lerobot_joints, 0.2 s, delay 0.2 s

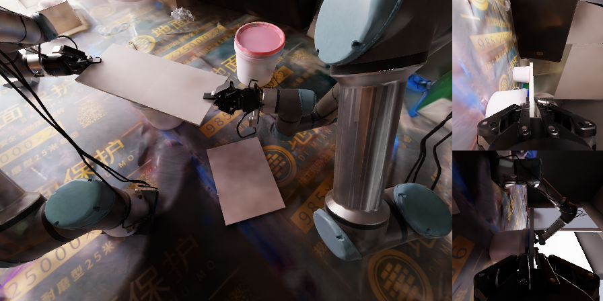R joints 107 -49 129 -250 -24 81, 340 112 196, 12 99 -7, 1 7 100, 16. L joints 119 -52 84 -40 -159 263, 509 533 197, 14 -99 -5, 0 -5 100, 13. Camera -64 32 651, 43 3 -90, 2 -100 -2
{"right_j1.pos": 106.6, "right_j2.pos": -49.0, "right_j3.pos": 129.3, "right_j4.pos": -249.9, "right_j5.pos": -23.9, "right_j6.pos": 81.0, "right_grip.pos": 18, "left_j1.pos": 118.7, "left_j2.pos": -51.6, "left_j3.pos": 83.5, "left_j4.pos": -40.0, "left_j5.pos": -159.1, "left_j6.pos": 262.6, "left_grip.pos": 15}

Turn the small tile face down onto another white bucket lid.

{"right_j1.pos": 106.4, "right_j2.pos": -50.9, "right_j3.pos": 129.5, "right_j4.pos": -248.3, "right_j5.pos": -23.6, "right_j6.pos": 81.5, "right_grip.pos": 0, "left_j1.pos": 118.5, "left_j2.pos": -52.6, "left_j3.pos": 83.3, "left_j4.pos": -40.6, "left_j5.pos": -159.3, "left_j6.pos": 260.1, "left_grip.pos": 0}
